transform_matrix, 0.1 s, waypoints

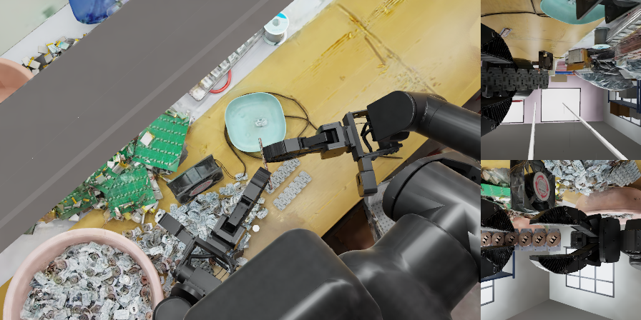R 269 -223 179, 51 86 0, 0 0 100, 16. L 242 -180 181, 26 -96 0, 1 0 100, 42. Camera 119 -2 1168, 18 -17 -97, -68 -73 0
right matrix: -0.858 0.004 0.514 0.269 0.514 -0.004 0.858 -0.223 0.006 1.000 0.001 0.179; gripper: 0.016
left matrix: 0.964 0.008 0.265 0.242 0.265 0.004 -0.964 -0.180 -0.009 1.000 0.002 0.181; gripper: 0.042

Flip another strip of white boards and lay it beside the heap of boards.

right matrix: -0.858 0.010 0.513 0.269 0.513 -0.006 0.858 -0.222 0.012 1.000 0.000 0.179; gripper: 0.010
left matrix: 0.964 0.007 0.267 0.244 0.267 -0.001 -0.964 -0.181 -0.007 1.000 -0.003 0.180; gripper: 0.023
